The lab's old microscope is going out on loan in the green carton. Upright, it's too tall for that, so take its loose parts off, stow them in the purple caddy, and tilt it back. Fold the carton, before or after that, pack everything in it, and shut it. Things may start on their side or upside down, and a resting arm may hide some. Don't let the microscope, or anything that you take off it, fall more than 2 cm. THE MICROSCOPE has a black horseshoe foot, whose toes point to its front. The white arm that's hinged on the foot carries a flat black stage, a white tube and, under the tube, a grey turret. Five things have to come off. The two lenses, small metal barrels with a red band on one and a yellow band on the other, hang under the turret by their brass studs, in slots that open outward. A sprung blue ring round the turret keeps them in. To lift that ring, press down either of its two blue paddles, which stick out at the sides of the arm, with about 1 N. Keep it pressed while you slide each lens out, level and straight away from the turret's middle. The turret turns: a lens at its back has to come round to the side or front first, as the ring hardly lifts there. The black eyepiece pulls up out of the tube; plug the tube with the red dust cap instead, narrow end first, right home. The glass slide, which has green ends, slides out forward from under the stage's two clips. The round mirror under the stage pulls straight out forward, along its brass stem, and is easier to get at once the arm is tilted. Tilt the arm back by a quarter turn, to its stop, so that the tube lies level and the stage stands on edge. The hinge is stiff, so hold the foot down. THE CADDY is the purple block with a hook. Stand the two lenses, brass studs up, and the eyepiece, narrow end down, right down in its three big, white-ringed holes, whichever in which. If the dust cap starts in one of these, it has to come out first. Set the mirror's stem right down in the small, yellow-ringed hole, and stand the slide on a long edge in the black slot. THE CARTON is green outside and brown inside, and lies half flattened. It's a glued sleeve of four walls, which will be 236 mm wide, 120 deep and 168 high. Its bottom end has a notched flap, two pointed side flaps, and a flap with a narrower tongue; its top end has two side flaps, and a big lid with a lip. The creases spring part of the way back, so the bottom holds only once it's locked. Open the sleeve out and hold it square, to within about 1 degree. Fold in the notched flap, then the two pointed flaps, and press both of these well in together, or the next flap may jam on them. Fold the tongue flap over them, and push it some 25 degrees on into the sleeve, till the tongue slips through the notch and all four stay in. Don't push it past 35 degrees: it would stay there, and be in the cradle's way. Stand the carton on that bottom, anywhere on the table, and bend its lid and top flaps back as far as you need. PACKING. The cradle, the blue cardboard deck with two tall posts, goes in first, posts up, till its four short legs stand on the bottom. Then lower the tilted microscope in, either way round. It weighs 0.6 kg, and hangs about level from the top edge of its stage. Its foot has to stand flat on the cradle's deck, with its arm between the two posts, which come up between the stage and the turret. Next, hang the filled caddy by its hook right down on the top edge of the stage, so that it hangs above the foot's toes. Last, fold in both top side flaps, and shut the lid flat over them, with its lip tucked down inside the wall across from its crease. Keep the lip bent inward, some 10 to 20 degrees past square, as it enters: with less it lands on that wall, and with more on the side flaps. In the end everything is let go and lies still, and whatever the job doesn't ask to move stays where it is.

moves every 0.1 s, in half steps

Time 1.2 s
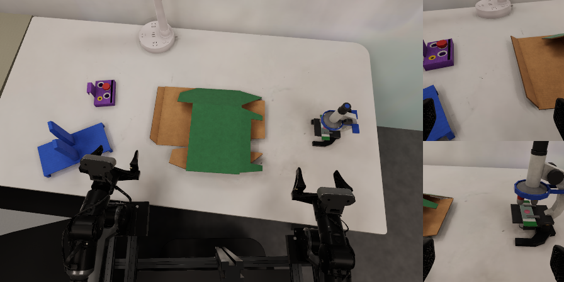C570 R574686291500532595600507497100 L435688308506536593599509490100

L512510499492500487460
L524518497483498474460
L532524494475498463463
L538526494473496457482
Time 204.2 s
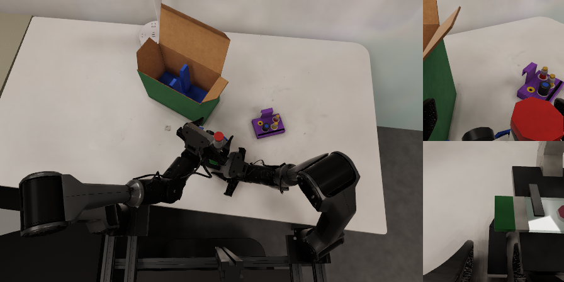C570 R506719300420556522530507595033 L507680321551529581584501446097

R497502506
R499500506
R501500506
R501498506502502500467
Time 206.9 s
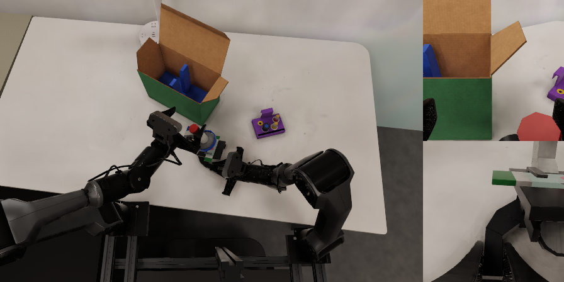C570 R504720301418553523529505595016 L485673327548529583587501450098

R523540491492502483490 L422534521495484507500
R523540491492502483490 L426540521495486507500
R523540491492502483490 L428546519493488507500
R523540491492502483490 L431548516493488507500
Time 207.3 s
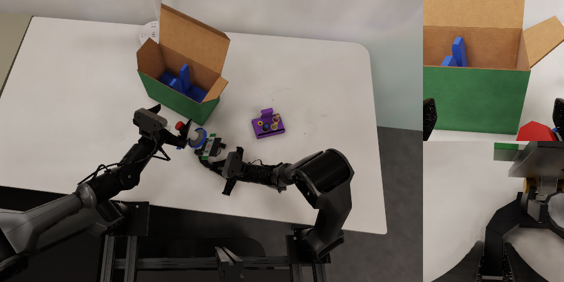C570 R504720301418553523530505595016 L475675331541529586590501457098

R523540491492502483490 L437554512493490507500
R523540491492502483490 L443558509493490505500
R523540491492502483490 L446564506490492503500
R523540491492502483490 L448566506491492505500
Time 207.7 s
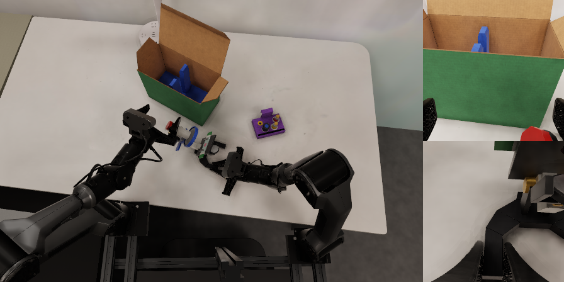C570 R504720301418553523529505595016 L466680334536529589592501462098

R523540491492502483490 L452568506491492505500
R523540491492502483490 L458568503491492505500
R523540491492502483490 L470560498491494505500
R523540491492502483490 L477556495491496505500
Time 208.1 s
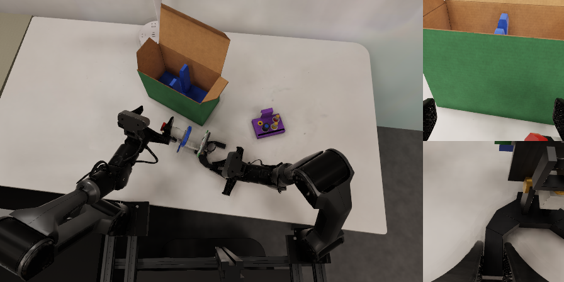C570 R504720301418553523529505595016 L461686336532529590594501466098

R523540491492502483490 L479558492489496505500
R523540491492502483490 L483554490489498505500
R523540491492502483490 L484552488489498505500
R523540491492502483490 L484552488489498507500
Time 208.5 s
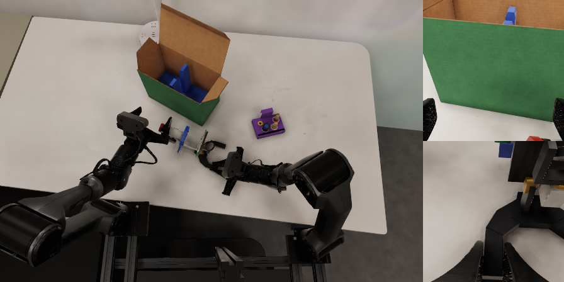C570 R504720301418553523529505595016 L459689337530529591595500468098

R523540491492502483490 L484552488487498508500
R523540491492502483490 L484552488487498508500
R523540491492502483490 L484554486487498506500
R523540491492502483490 L484554486487498506500
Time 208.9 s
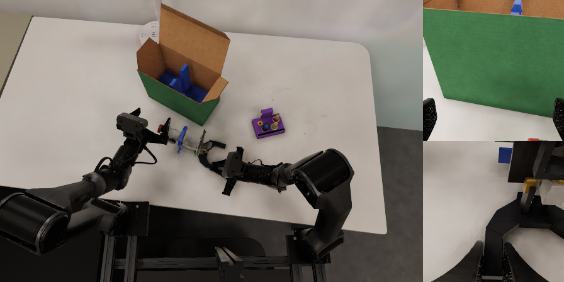C570 R504720301418553523529505595016 L457691338529529591595501470098

R523540491492502483490 L486548486487498506500
R523540491492502483490 L490542483489500507500
R523540491492502483490 L492538483489500507500
R523540491492502483490 L492536483489500507500
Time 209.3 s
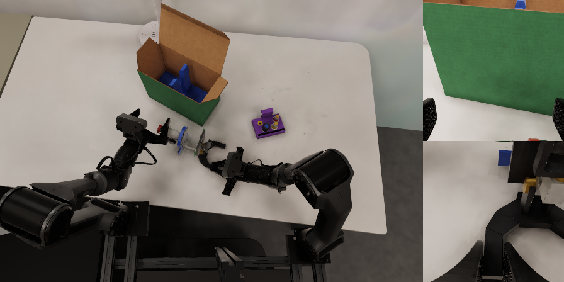C570 R504720301418553523529505595016 L457692338528529591595500470098

R523540491492502483490 L492536483487500508500
R523540491492502483490 L492536485487500508500
R523540491492502483490 L492536483487500508500
R523540491492502483490 L492536483487500508500
R523540491492502483490 L492536483487500508500
R523540491492502483490 L492536483487500508500
R523540491492502483490 L492536483487500508500
R523540491492502483490 L494534485489500505500
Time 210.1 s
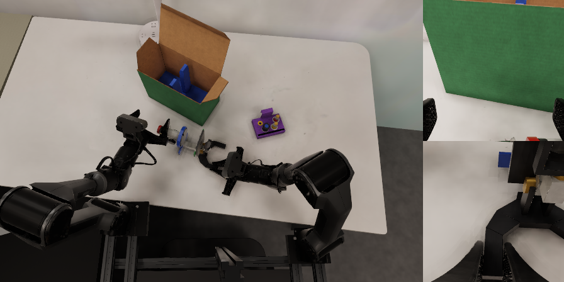C570 R504720301418553523529504595016 L456694337528531591596501470098

R523540491492502483490 L494528487491500505500
R523540491492502483490 L497520490492502503500
R523540491492502483490 L497520490492502503500
R523540491492502483490 L497522490492500503500
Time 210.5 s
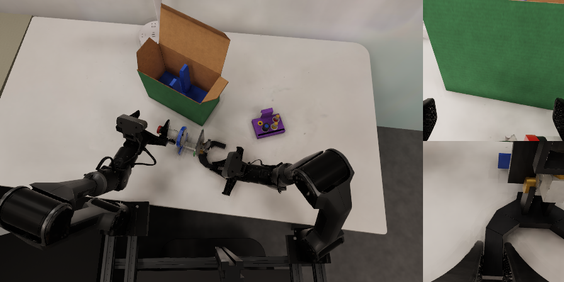C570 R504720301418553523529504595016 L456694337528531591595501470098

R523540491492502483490 L499520490494500503500
R523540491492502483490 L497520490494500503500
R523540491492502483490 L497520490495502505500
R523540491492502483490 L497520490493502505500
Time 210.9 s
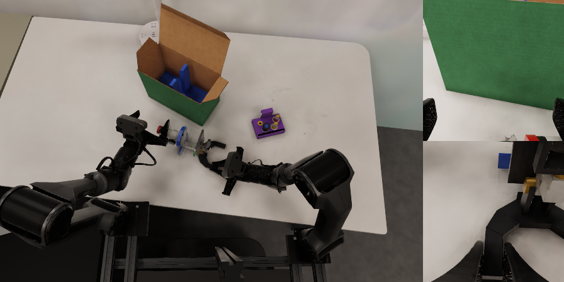C570 R504720301418553523529504595016 L456694337528531591596501471098

R523540491492502483490 L497520490493500505500
R523540491492502483490 L499520490493502505500
R523540491492502483490 L497522490493502505500
R517530494494502487490 L497492490493502505500
R512520497497502490490 L497460490493500505500
R512520497497502490490 L499460494
R508512499497502494490 L499440506492502503460
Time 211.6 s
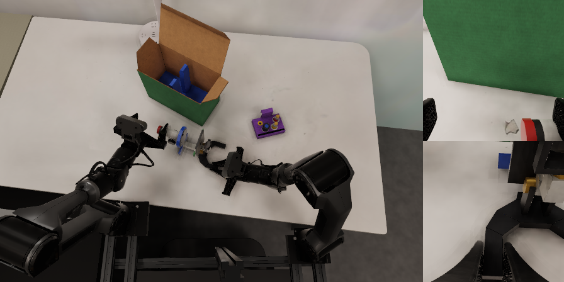C570 R504720301418553523529504595016 L455693334527540588595504469091

R504502502500502498490 L502416516488504501460
R504504502500502498518 L500414514479506507460
R504506502500502498518 L497426508471510511467
R510476499500502498514 L489434489467514514480
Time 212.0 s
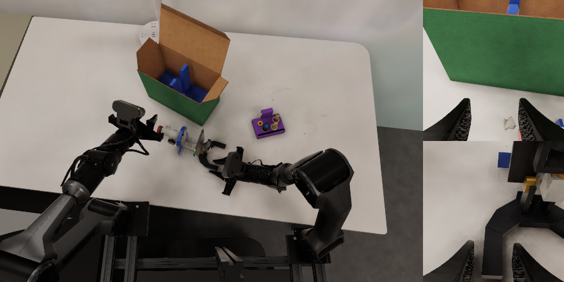C570 R504720301419553523529504595032 L455683334528555579593504464036

R516446496 L489432473467520514493
R525426505499506494500 L484424452467520512500
R532426512501508490500 L476420436465518514500
R541444537508516483527 L481438456479510509500
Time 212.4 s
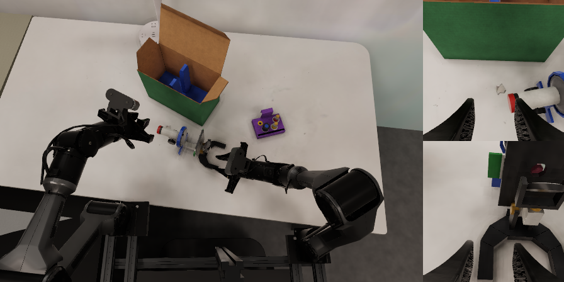C570 R507709302420555525531501595039 L452673325532573561588502452032

R544456561516524478527 L488460481493504505500
R533472557514522482513 L492476503
R534478564516524480500 L493478513508496499500
R537478574519528478500 L494476515510496499500
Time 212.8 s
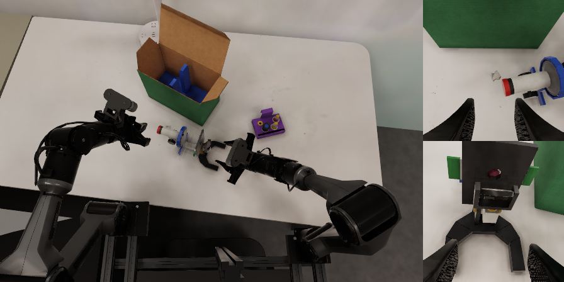C570 R511705311430560538540489591059 L451672322532576556586501450032

R531480561518522482500 L494476515510496499500
R538478562516526478500 L496476515510496499500
R544474563515530474500 L498476514510496499500
R555470558508532467500 L498476514510496497500
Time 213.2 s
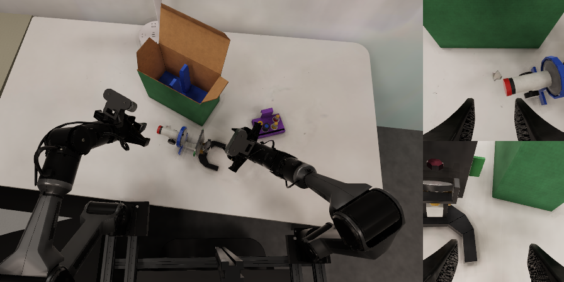C570 R517702321445565553550474583059 L451672322531576556586502450032

R564468547500534464500 L496476517510494497500
R543468505484526468500 L496476515510494499500
R525476489484512482500 L498476514510494497500
R510476465472502487500 L498476516510494497500
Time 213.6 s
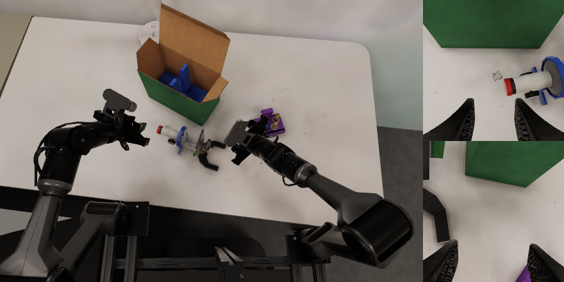C570 R523698324464575555554469578059 L451672322531576556587502450032

R490474451463492490500 L498476516510496497500
R472468433453486493500 L498476516510496497500
R449472440454480499500 L498476516510496499500
R438480451460478501500 L498476514508496497500
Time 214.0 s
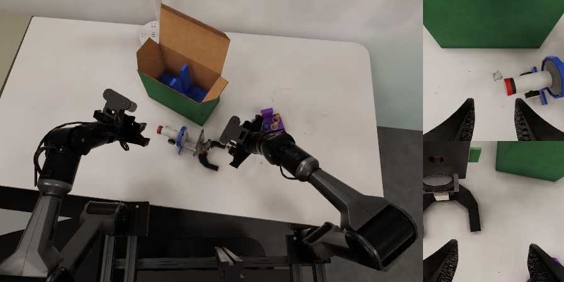C570 R518693316463586534547486587059 L451672322531576556586502450032

R444490466470482502500 L498476514508494497500
R451498476476486503500 L498476516510494497500
R458502483480488504500 L498476516510494497500
R462500486484488504500 L498476516510496497500
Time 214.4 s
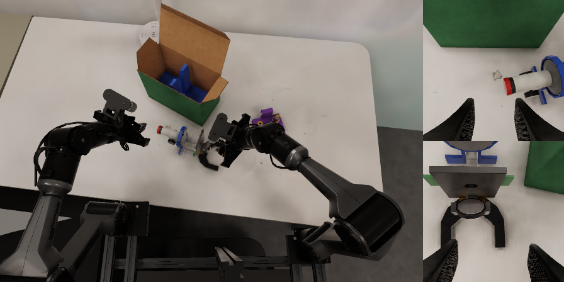C570 R510692314459589521540497592059 L451672322531577556586502450032

R466498488486490504500 L498476516510494497500
R472498487490492503500 L498476516510496499500
R477498489490492503500 L498476516510496497500
R478498488490492503500 L498476516510494497500
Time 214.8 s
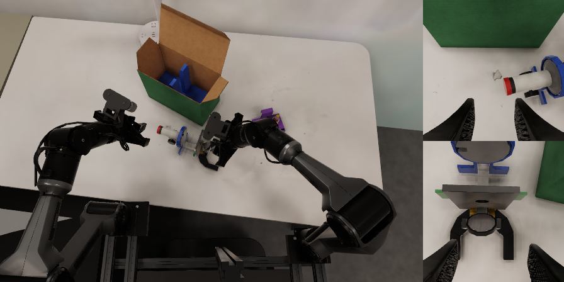C570 R506692314457589515536501593059 L451672322531577556586502450032

R481496490490494503500 L498476516510496499500
R481496490492494503500 L498476516510496497500
R485496490492496503500 L498476516510494497500
R489498489494496503500 L498476516510496497500
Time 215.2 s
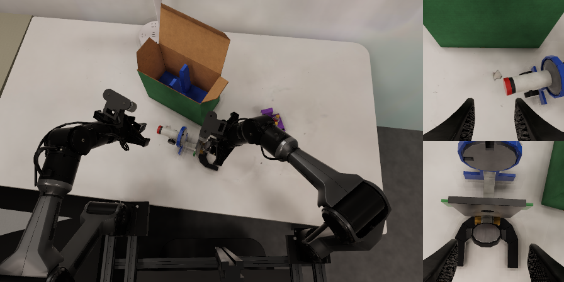C570 R504692314456589512533504594059 L451672322531577556586502450032

R493498491 L498476516510496497500
R497496492 L498476516510496499500
R497496492 L498476516510494497500
R497496492 L498476516510494497500
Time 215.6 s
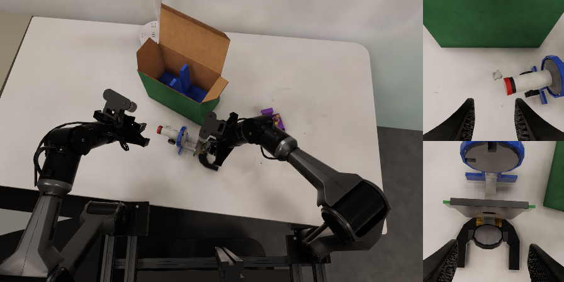C570 R503692313455589511532504594059 L451672322531577556586502450032

R497496492 L498476516510494497500
R497496492 L498476516510494497500
R497496492 L498476516510494497500
R497496492 L498476516510494497500
R499498494 L498476516510494497500
R500498496 L498476516510496499500
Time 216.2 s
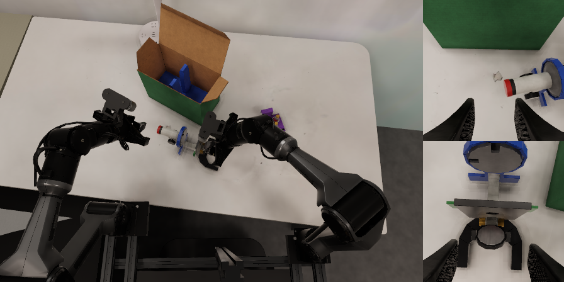C570 R503692313455589510532506595059 L451671323531576558587501451032

L498480514508498499500
L499488508
L499494506
L498494504
L498494504
L498494504
L500494504
L500494504
L498494504
L498494504
L498494504
L498494504
L498494504
L500496504
R492510501 L500496504
R486520504 L500496504
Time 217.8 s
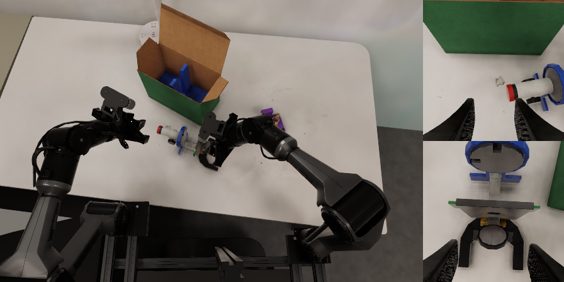C570 R503692312455589509532507595059 L451670324531575559587502452032

R485524506 L498496504
R485524508 L498496504
R487522510 L500496504
R487520508504500502500 L500496502
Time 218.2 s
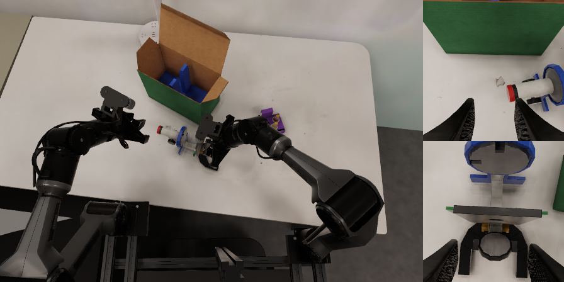C570 R501695313455589509532507594059 L451670324531574559587502451032

R489520507 L500496502
R489520507
R493522505
R496520502 L500496502
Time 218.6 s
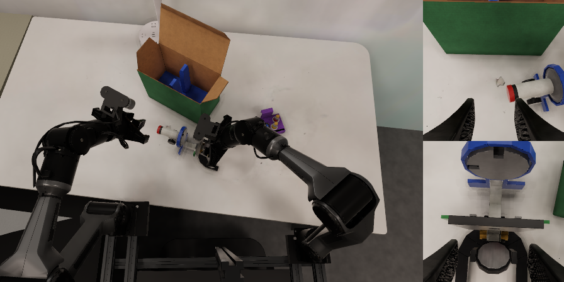C570 R499697314454588510532506594059 L451670324531574559587502451032

R498514502
R500512502504500498460
R500512502502500498460
R502512502502500498460
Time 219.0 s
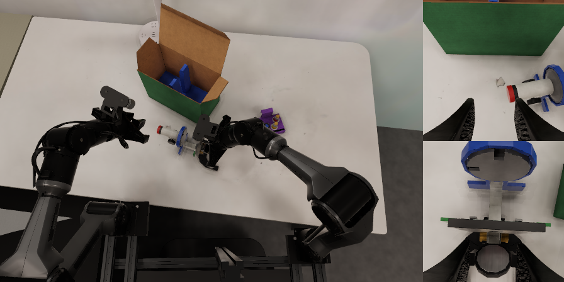C570 R498697314454588510532506595038 L451669324531574560587503451032

R502512502502500498462
R502510502502500498462
R502510502502500498462
R502512502
R502512502
R502510502
R502512502
R502512502
R502510502
R502512502
R502512502
R502510502
R502512502
R502512502
R502512502
R502510502
R502512502
R502510502
R502510502
R502510502
R502510502
R502510502
R502498502
R502484500
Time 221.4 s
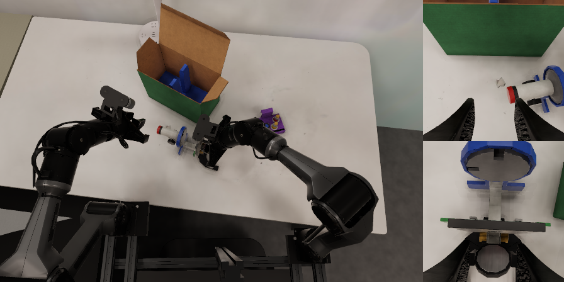C570 R498697314454588510532506595038 L451669324531574560587503451032

R504466500
R506448499
R522442512500510500490
R537442524500520500490
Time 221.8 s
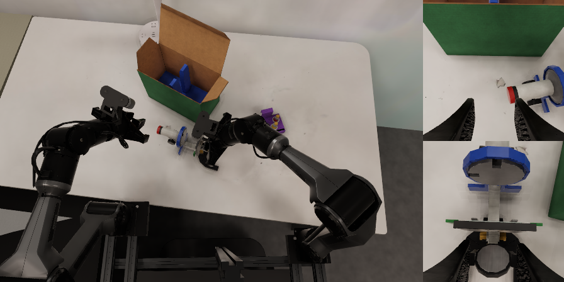C570 R499692314455589511534506594038 L451669324531574560587503451032

R555466542500532498490
R567484555500540498490
R549492541500530498490
R553496540502532500490
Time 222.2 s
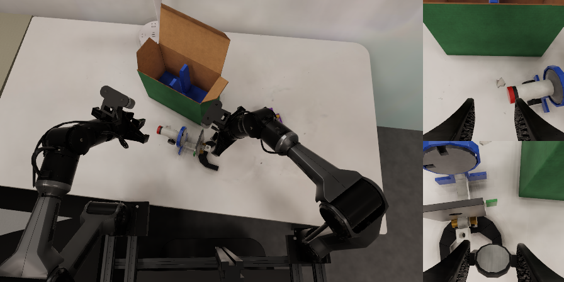C570 R506691320459590518550506586038 L451669324531574560587503451032

R562500545502538500490
R551496538504530502490
R555496542504532502490
R564496545504536502490
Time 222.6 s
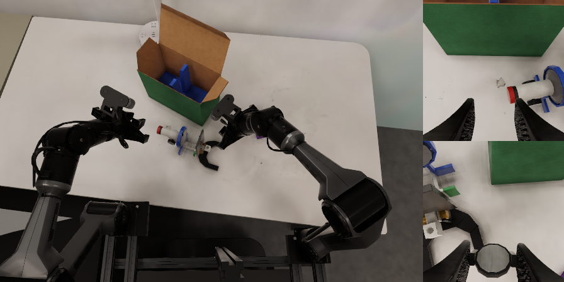C570 R514693326463590524564506576038 L451669324531574560587503451032

R551494536504530502490
R559494537504534502490
R567496540506538503490
R554494532504530504490
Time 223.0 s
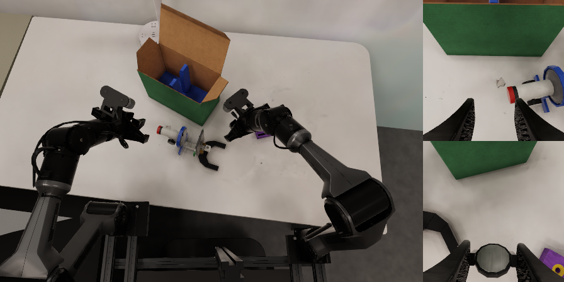C570 R522694331468590531578505563038 L451669324531574560587503451032

R561494535506532503490
R569492536506536503490
R556492530504530504490
R562492529506532503490
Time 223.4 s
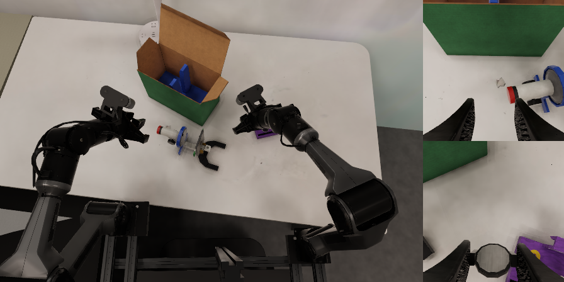C570 R530695336473589537587506549038 L451669324531574560587503451032

R566492528506532503490
R559492525506528503490
R551500522506524503490
R542506517506520503490
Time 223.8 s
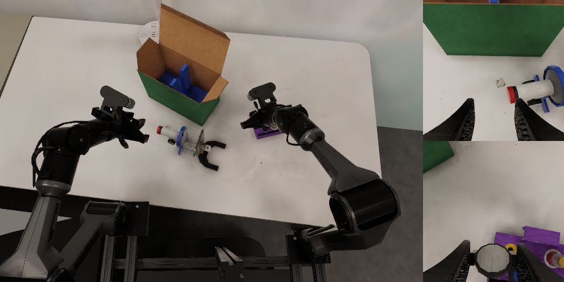C570 R537696339478588542593506537038 L451669324531574560587503451032

R538508516506520503490
R530506513504514502490
R519508510504510502490
R513512507
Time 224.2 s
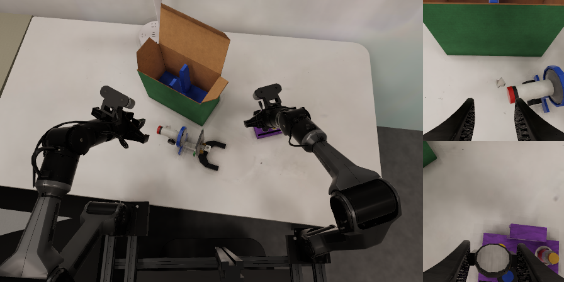C570 R540699341480587545595507530038 L451669324531574560587503451032

R511516505
R509516505
R509516505
R509516505
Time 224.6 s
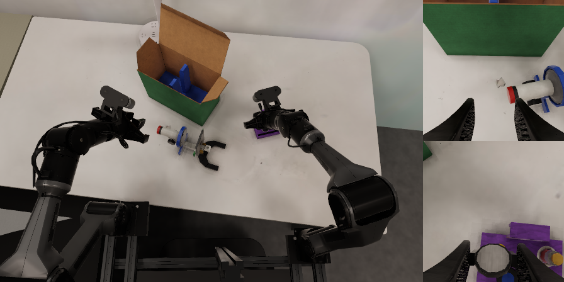C570 R541702341480587546595507529038 L451669324531574560587503451032

R509512505
R509504505
R507500505
R506498503
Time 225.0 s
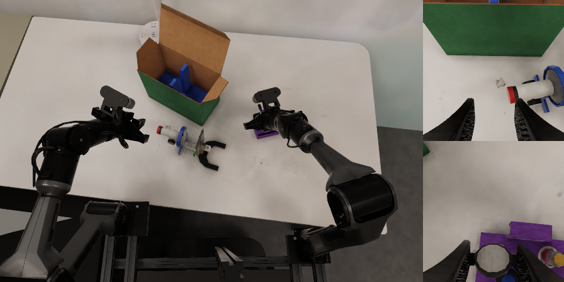C570 R541703341480587546595506529038 L451669324531574560587503451032

R508498503
R506498503
R506496503
R506496503
R506496503
R506496503
R506498503
R506496503
R506498503
R504498504
R504498502
R504498502
R502498502
R502498502
R502498502
R504498502
R502498502
R502498502
R502498502
R502498502
R502498502
R502498502
R506502501
R508506501
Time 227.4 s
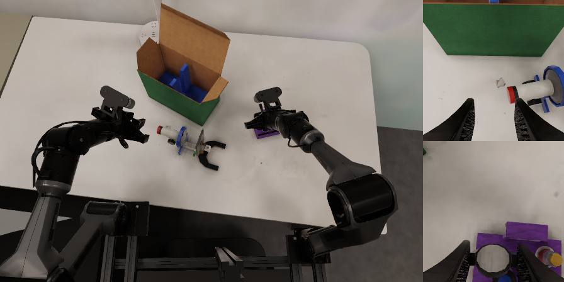C570 R542703341481586546596506528038 L451669324531574560587503451032

R508508501
R504510500
R502510500
R500512498
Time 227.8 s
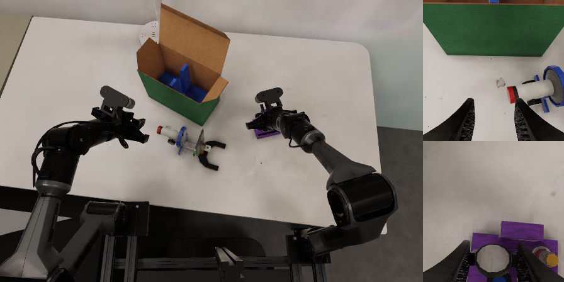C570 R543704342481586547596506529038 L451669324531574560587503451032

R500512498
R498512498
R498514498
R498518498
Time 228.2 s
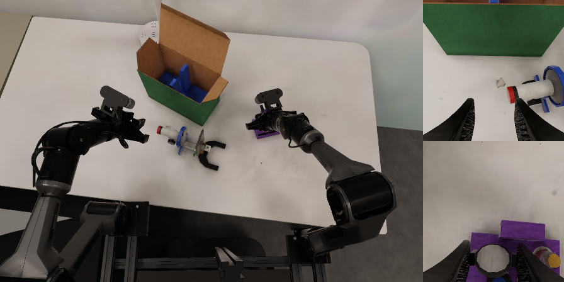C570 R543706342481586547596506528038 L451669324531574560587503451032

R498516498
R498518498
R500524496
R500522496
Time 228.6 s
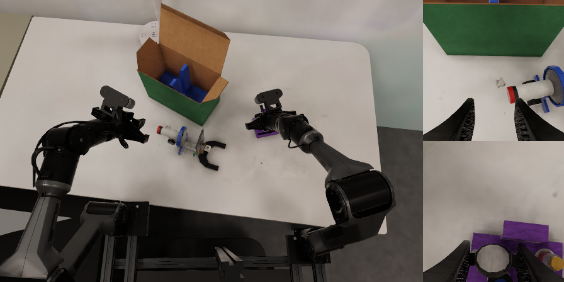C570 R543706342480585548596506528038 L451669324531574560587503451032

R499522494
R499512494
R499508494
R500506496
